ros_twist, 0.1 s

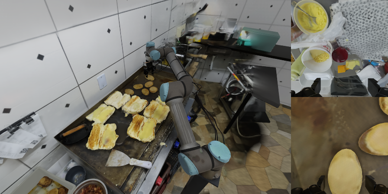R 725 -990 189, 0 -1 -100, 23 97 -1, 77. L 377 575 431, 51 0 -86, -3 100 -1, 87. Camera 147 8 904, 40 -64 -65, -85 -53 1

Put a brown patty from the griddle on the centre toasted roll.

right_twist: {linear: {x: 0.000, y: -0.003, z: -0.008}, angular: {x: 0.00, y: 0.00, z: 0.00}}
right_gripper: {position: 0.078}
left_twist: {linear: {x: 0.000, y: 0.000, z: 0.000}, angular: {x: 0.00, y: 0.00, z: 0.00}}
left_gripper: {position: 0.087}
